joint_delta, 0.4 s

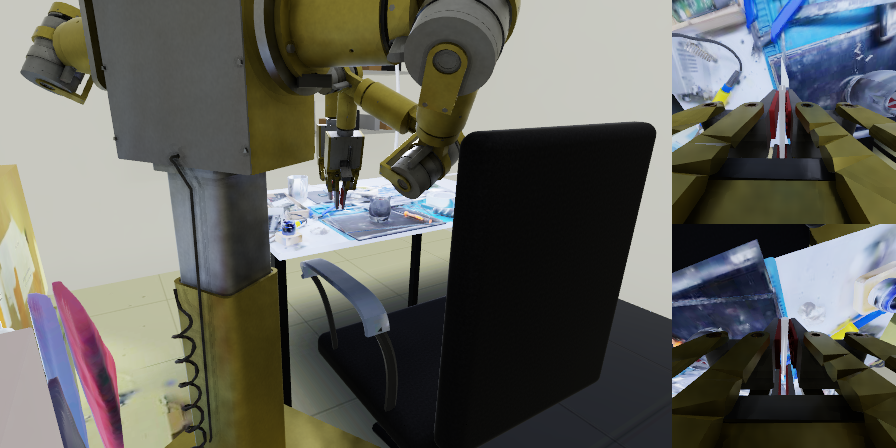R joints -51 109 -158 87 22 -101 35, 446 10 94, 22 20 -96, -69 73 -1, 7. L joints -147 -115 147 -50 -36 101 -103, 507 65 97, 0 1 -100, 68 -73 -1, 7. Camera -509 -525 384, 83 47 -31, 50 -87 0

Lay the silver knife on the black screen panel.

R500500500500500500499493 L499499500503500499503517
